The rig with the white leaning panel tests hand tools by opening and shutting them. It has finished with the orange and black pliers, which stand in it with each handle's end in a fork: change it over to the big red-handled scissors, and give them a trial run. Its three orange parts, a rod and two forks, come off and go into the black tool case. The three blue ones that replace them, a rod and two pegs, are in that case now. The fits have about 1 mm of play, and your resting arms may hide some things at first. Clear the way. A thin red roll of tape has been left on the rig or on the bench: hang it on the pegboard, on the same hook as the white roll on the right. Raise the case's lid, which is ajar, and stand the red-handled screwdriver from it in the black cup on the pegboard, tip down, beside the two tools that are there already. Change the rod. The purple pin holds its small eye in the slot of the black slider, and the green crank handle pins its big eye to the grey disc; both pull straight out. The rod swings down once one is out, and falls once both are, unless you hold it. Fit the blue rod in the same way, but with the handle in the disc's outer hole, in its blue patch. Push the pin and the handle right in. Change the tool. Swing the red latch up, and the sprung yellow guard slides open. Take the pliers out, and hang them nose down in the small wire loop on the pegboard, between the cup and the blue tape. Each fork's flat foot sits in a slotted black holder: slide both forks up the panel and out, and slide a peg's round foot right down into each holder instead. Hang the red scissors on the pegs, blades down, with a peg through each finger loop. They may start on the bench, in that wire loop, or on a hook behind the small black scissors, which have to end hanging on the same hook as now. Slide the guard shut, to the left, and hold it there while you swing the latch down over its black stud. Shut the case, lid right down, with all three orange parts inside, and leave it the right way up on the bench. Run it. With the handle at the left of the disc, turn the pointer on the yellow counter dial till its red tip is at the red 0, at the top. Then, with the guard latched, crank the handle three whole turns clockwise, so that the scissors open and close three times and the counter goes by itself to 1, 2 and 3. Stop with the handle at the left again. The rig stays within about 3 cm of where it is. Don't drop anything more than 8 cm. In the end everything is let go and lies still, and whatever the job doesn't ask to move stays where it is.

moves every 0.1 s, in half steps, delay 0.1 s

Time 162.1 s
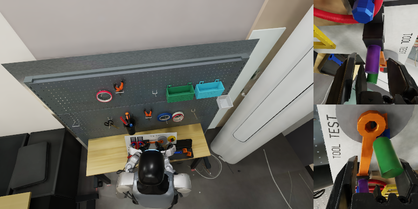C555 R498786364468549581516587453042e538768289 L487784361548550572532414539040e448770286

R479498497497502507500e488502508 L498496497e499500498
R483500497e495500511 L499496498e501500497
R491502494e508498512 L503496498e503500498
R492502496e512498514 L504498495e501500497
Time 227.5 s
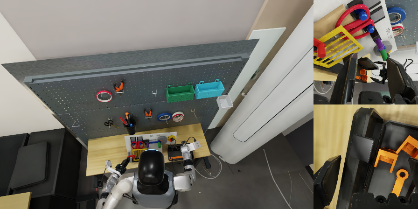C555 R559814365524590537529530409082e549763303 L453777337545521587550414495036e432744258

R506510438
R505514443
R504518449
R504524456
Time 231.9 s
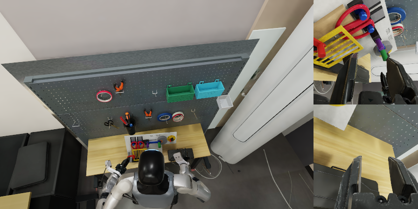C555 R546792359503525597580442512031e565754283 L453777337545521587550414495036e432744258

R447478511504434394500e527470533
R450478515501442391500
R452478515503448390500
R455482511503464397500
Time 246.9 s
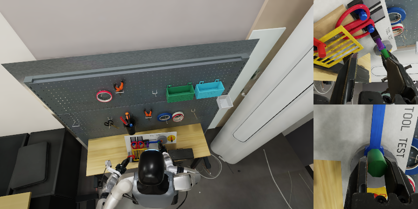C555 R503783365472541587494409541019e554760305 L453777337545521587550414495036e432744258

R523448520508498504490
R537460519508500504490
R543474514505500504490
R548488511507502503490
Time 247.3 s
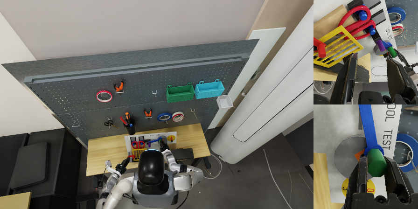C555 R506778367469540586494409540019e559756306 L453777337545521587550414495036e432744258

R556500508507504503490
R550516503504504502490
R547526498
R534538494
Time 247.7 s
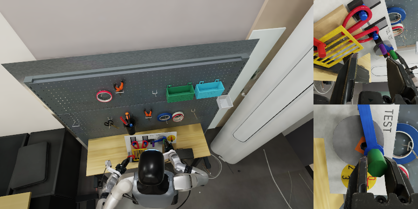C555 R513778367467537587496408538019e564753302 L453777337545521587550414495036e432744258

R527546489
R512552485
R499554481
R484554477
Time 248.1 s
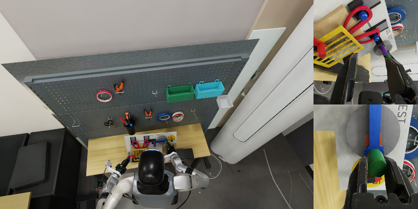C555 R516783366468533589498406534019e564754298 L453777337545521587550414495036e432744258

R473556475492500496490
R459548475491498497490
R453530481495498496490
R454514485495500496490
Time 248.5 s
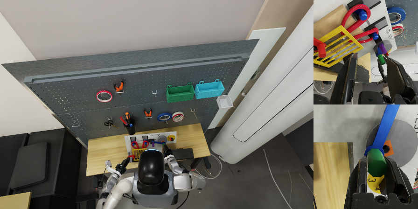C555 R511789363470534589498406535019e559759298 L453777337545521587550414495036e432744258

R450504490495498496490
R449490496493496497490
R447480497494494499490
R455466501497492502490
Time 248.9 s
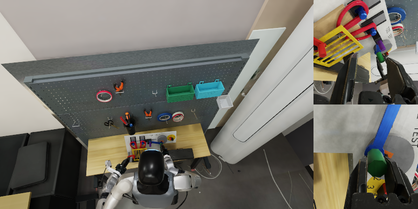C555 R506789364474536590496407536019e554761300 L453777337545521587550414495036e432744258

R457456505499490506490
R472446509501492504490
R486442512503494505490
R504448514505494504490
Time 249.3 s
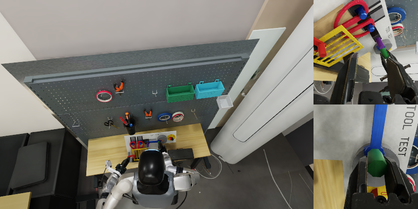C555 R503783366473539588495408539019e553760305 L453777337545521587550414495036e432744258

R519454514504496502490
R531462513505498504490
R542468515505500504490
R548482511505500504490
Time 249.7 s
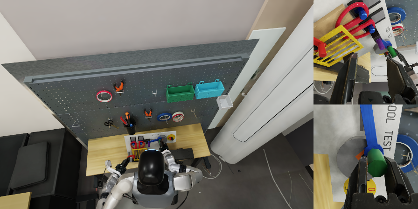C555 R506778367469539587494408540019e558757306 L453777337545521587550414495036e432744258

R553494510
R551510504
R548524499e520492462
R540536495e510500464
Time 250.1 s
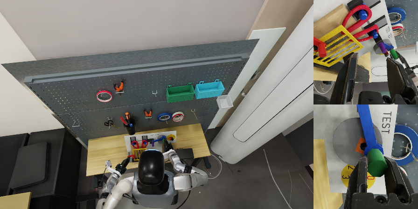C555 R513777367467537587496408538019e563754302 L453777337545521587550414495036e432744258

R532544490
R514548486
R501550483
R494540484
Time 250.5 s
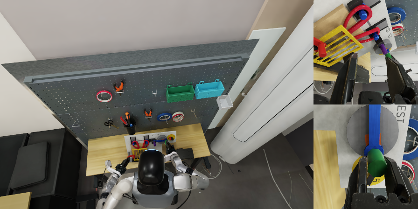C555 R516782366468534588497406535019e564755297 L453777337545521587550414495036e432744258

R489534483492502496490
R492528484491500497490
R493522486492498498490
R498512489
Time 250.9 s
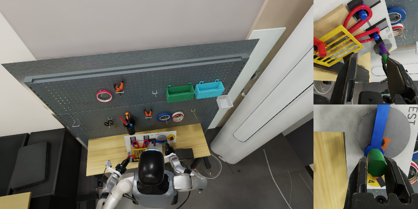C555 R515786365470535589497407536019e562757297 L453777337545521587550414495036e432744258

R499510491
R499510491
R499510491
R499510491
R499510491
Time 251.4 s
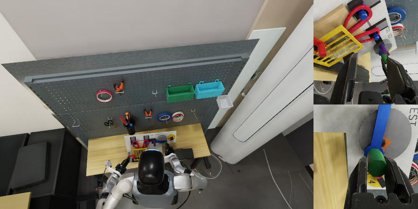C555 R515786365470535589496407536019e562757297 L453777337545521587550414495036e432744258

R500508493
R499506496
R501506497
R501504497
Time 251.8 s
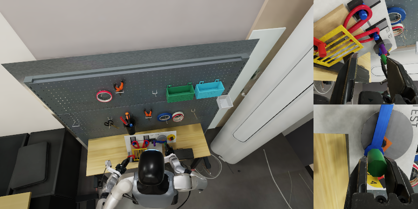C555 R515787364469536588496407537019e562757297 L453777337545521587550414495036e432744258

R501504497
R501504497
R502504499
R502504499
R501504497
R502504499
R502504499
R502504499
R498510497
R494514494498500497490
R486522493
R480524492
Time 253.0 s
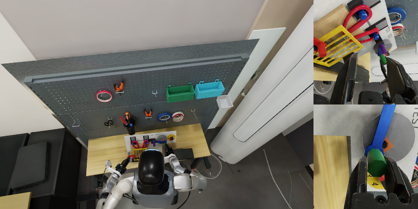C555 R514788364469536588496407537019e561757297 L453777337545521587550414495036e432744258

R473520492
R468516492
R464508493
R461504492
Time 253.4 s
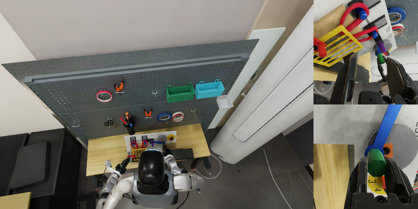C555 R510789364471535589496407535019e558760297 L453777337545521587550414495036e432744258

R461494495
R458488499496494501490
R461480502497494502490
R459474503498494504490
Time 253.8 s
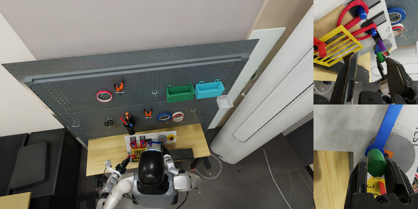C555 R507789364474537589494407537019e555761299 L453777337545521587550414495036e432744258

R462464508501492504490
R466456511502492506490
R476450514504492507490
R485444517509494506490
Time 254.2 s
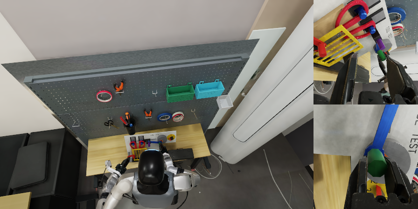C555 R504787365473542587493409542019e554761302 L453777337545521587550414495036e432744258

R498446518509496506490
R507446522511498505490
R518450524511500505490
R530458523509502503490
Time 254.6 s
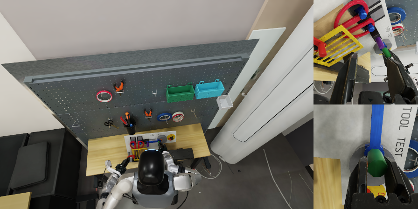C555 R503782366468542585493409542019e555759304 L453777337545521587550414495036e432744258

R538472520507504503490
R547480519507506503490
R549492515506508501490
R551502512503508501490
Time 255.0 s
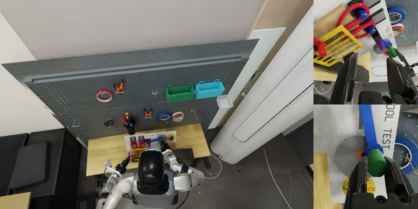C555 R507777367465538586494408538019e560757303 L453777337545521587550414495036e432744258

R545516506499508498490
R543522503499506498490
R535530498
R529536493
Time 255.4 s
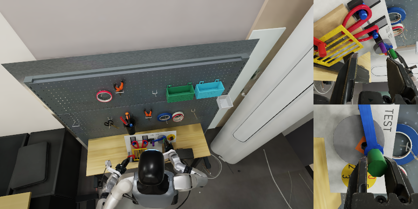C555 R514779368468536588495407536019e563755300 L453777337545521587550414495036e432744258

R515534490
R506528491
R501534490
R493538486
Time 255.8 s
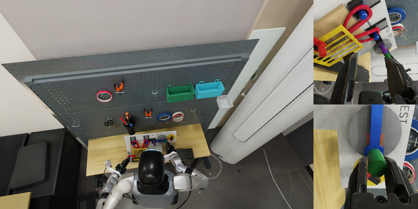C555 R516783366468535588496407536019e563755298 L453777337545521587550414495036e432744258

R486538486
R481532486
R479524490
R473520489
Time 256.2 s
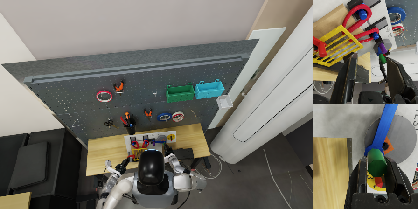C555 R513788364468536588496407536019e560758297 L453777337545521587550414495036e432744258

R469514490
R464510490
R461502492
R461496495
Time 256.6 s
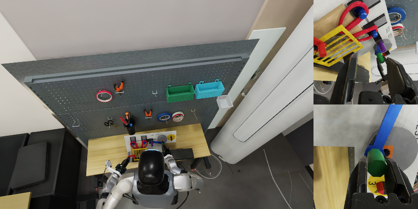C555 R509789364471535589496407536019e557760298 L453777337545521587550414495036e432744258

R460486498
R460478501497496502490
R462470504498494504490
R461462507501492504490
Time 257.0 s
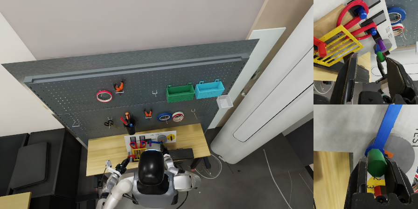C555 R506789364474539588494408539019e554762300 L453777337545521587550414495036e432744258

R469456511503492505490
R477448516506494506490e494498513
R483458511509494506490
R488466511511496505490
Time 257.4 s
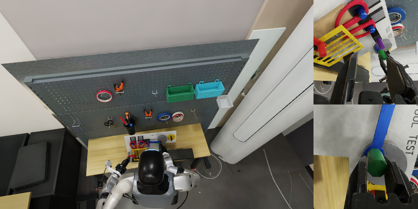C555 R504786365472543586493410543019e553761302 L453777337545521587550414495036e432744258

R489472509511498505490
R489474509511498505490
R491474511511498505490
R491474511511498505490
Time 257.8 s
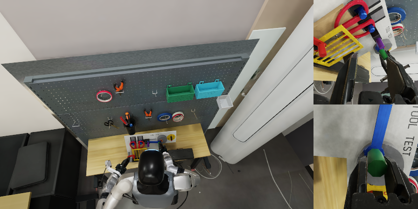C555 R504785365471543586493410543019e553761302 L453777337545521587550414495036e432744258

R491474508511498505490
R491474508511498505490
R489474509511498505490
R489474509511498505490
R489474509511498505490
R489474509511498505490
R491474508511498505490
R491476508511498505490
R491478508508498504490
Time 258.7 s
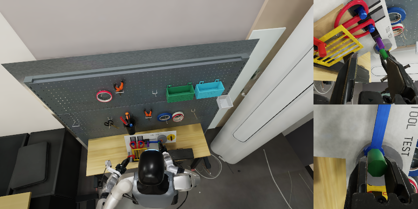C555 R503785365471542586493409542019e553761302 L453777337545521587550414495036e432744258

R493480507508500504490
R494482506507500503490
R494482506507500503490
R494484506507500503490
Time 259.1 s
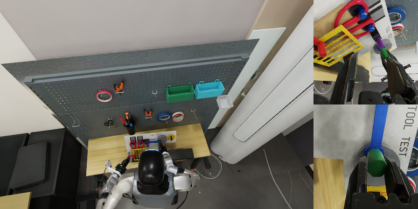C555 R503784365470541586493409541019e553761302 L453777337545521587550414495036e432744258

R494484506507500503490
R494484506507500503490
R494484506507500503490
R494484506507500503490
R494484506507500503490
R496486505
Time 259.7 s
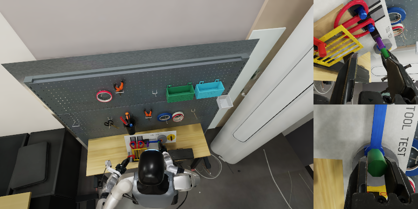C555 R503784365471540587494409540019e553761302 L453777337545521587550414495036e432744258

R498490504
R497494502
R498496501
hold
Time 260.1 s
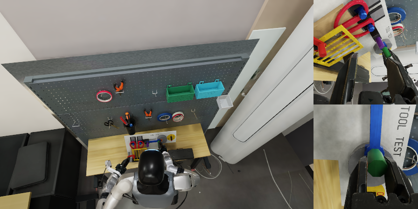C555 R503782366471538587494408539019e553761302 L453777337545521587550414495036e432744258

hold
hold
R500500500500500500522
R502502499500500500522
R503506498499502498515
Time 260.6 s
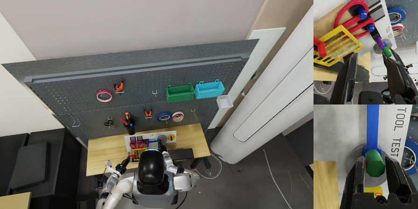C555 R502781366470537588495407537031e553761302 L453777337545521587550414495036e432744258

R506510498
R507508488
R507508478
R512502461494498499500
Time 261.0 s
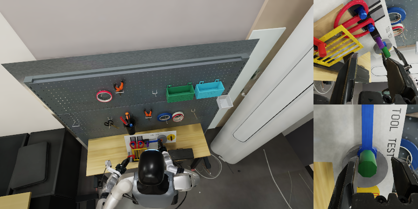C555 R502780366470535589495407535039e553761302 L453777337545521587550414495036e432744258

R520498451494494502500
R525498452495490503500
R524498460496486505500
R517504472494486506500
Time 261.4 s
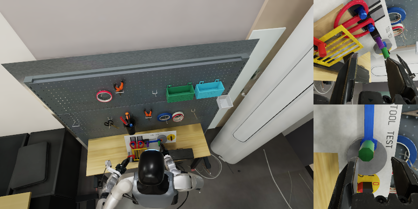C555 R505778359466535587495407535039e558759297 L453777337545521587550414495036e432744258

R514506481493490504500
R507510488494496502500
R507512493493500500500
R506514494494502499500
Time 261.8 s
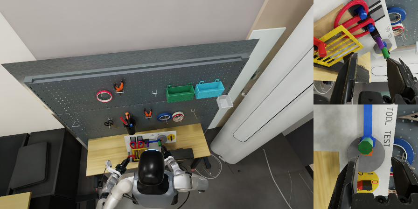C555 R507777356460533585496406534039e563756295 L453777337545521587550414495036e432744258

R507516493493502497500
R508516494493502497500
R508516494493502497500
R508516494493502497500
R508518494493502497500
R508518494493502497500
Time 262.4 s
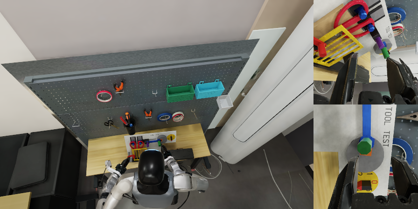C555 R507777356459532585496406534039e563756294 L453777337545521587550414495036e432744258

R508518494491502497500
R508518494491502497500
R508518494491502497500
R508516494493502497500
